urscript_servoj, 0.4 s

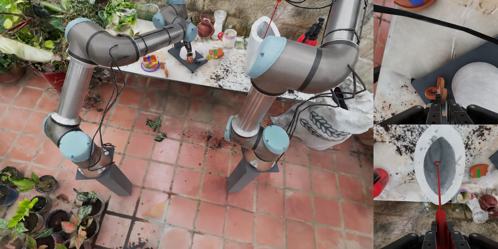R joints 65 -91 79 -103 -80 -15, 599 -492 444, 46 -1 -89, 12 99 5, 17. L joints 47 -47 62 -109 -104 36, 617 -83 90, -11 -23 -97, 98 15 -15, 9. Camera -355 -7 947, 49 -4 -87, -4 -100 2
servoj([1.1331, -1.5932, 1.3778, -1.8010, -1.3879, -0.2601]) # right
rq_move(205) # right
servoj([0.8154, -0.8183, 1.0783, -1.9056, -1.8233, 0.6345]) # left
rq_move(230) # left

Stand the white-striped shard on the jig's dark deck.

servoj([1.1936, -1.5411, 1.5098, -1.9378, -1.4617, -0.2347]) # right
rq_move(255) # right
servoj([0.8149, -0.8153, 1.0775, -1.9058, -1.8226, 0.6339]) # left
rq_move(255) # left
